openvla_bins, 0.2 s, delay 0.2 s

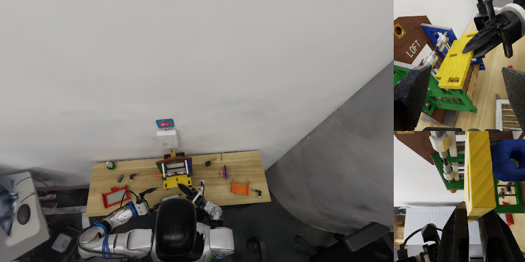R -87 269 1033, -80 -55 24, -2 43 90, 8. L -172 298 961, 83 -37 43, 38 92 7, 63. Camera 1205, 2 -43 -90

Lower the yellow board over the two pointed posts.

129 127 128 128 128 128 0 128 128 128 128 128 128 201
